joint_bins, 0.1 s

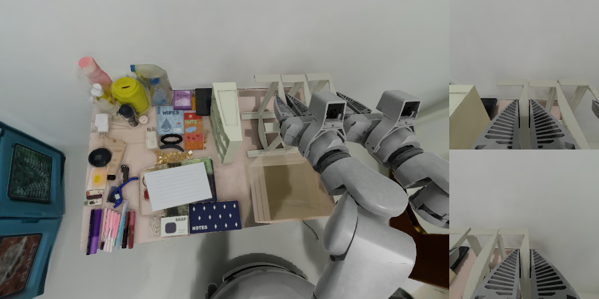R joints -2 -4 -19 -69 30 -52 -22, 872 -115 217, 87 5 -50, 6 -100 -1, 19. L joints -4 -7 27 -55 -38 41 41, 866 36 219, 86 6 -50, 7 -100 -1, 19. Base. Camera 572 257 677, 32 -11 -94, -7 -99 10

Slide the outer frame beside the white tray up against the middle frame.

128 128 128 127 128 128 128 16 128 128 128 128 128 128 128 14 128 128 128
